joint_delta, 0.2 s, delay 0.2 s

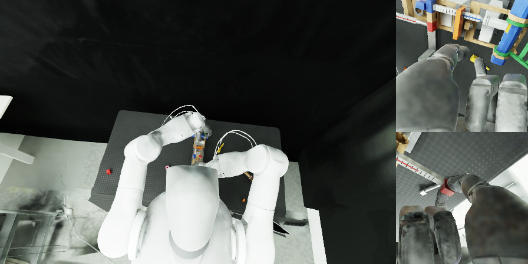R joints 121 -8 -69 106 -112 -31 3, 287 -8 115, 1 4 -100, -8 -100 -4, 7, tips -38 -89 191, -35 -101 190, -21 -77 97, -3 -80 91, 17 -87 79. L joints 103 -3 -37 52 -84 18 19, 515 -18 171, -22 17 -96, 75 -60 -28, 17, tips -42 87 192, -40 110 192, -20 80 100, 0 82 92, 19 85 84. Camera 52 -12 1242, 43 2 -90, 10 -99 2

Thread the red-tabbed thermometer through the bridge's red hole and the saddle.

R499504503485513503519493m500500500 L500500500500500500500502t500500500i500500500r500500500l500500500
